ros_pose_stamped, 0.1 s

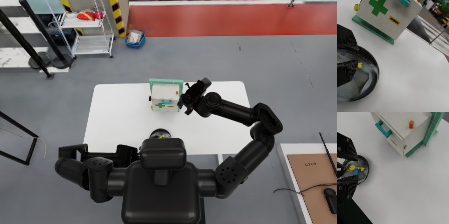R 421 -98 302, 14 15 -98, -68 -71 -21, 28. L 335 48 83, 75 -43 -50, -66 -43 -61, 17. Camera -122 -30 1256, 49 1 -87, 1 -100 -1
right_pose: {position: {x: 0.4207, y: -0.0977, z: 0.3022}, orientation: {x: -0.923, y: 0.371, z: -0.038, w: 0.099}}
right_gripper: {position: 0.0279}
left_pose: {position: {x: 0.3353, y: 0.0482, z: 0.0831}, orientation: {x: -0.687, y: 0.529, z: -0.494, w: 0.067}}
left_gripper: {position: 0.0166}

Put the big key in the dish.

right_gripper: {position: 0.0282}
left_pose: {position: {x: 0.3356, y: 0.0474, z: 0.1084}, orientation: {x: -0.686, y: 0.528, z: -0.496, w: 0.066}}
left_gripper: {position: 0.0172}
